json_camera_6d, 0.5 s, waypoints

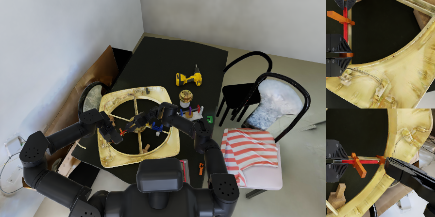R -236 138 1239, -72 49 50, -58 -82 -2, 6. L -321 194 1178, -7 47 88, -76 54 -35, 8. Camera 1185, -2 -57 -82
{"right": {"position": [-0.236, 0.138, 1.239], "rotation": [-0.395, 0.303, -0.867, -0.577, -0.817, -0.023], "gripper": 0.006}, "left": {"position": [-0.321, 0.194, 1.178], "rotation": [0.640, 0.698, -0.321, -0.765, 0.540, -0.352], "gripper": 0.008}}

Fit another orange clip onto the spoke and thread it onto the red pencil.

{"right": {"position": [-0.236, 0.137, 1.239], "rotation": [-0.395, 0.303, -0.867, -0.576, -0.817, -0.023], "gripper": 0.000}, "left": {"position": [-0.332, 0.184, 1.181], "rotation": [0.643, 0.554, -0.529, -0.761, 0.543, -0.355], "gripper": 0.000}}
